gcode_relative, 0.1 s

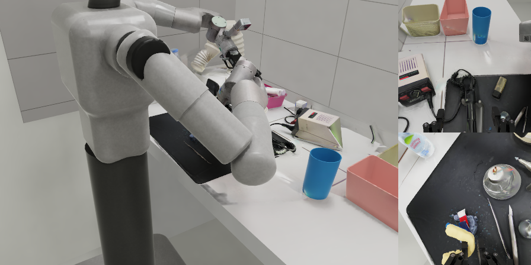R 338 29 120, 13 70 -70, 64 -60 -48, 14. L 504 55 191, 0 -86 -50, -100 -1 1, 69. Camera -266 -888 638, 45 75 -48, 86 -51 0

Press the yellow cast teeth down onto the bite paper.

T1 G91 G1 X-1.9 Y3.3 Z-3.8 A-3.2 B-1.0 C2.5 S0.0
T2 G91 G1 X0.0 Y0.0 Z0.0 A0.0 B0.0 C0.0 S70.0
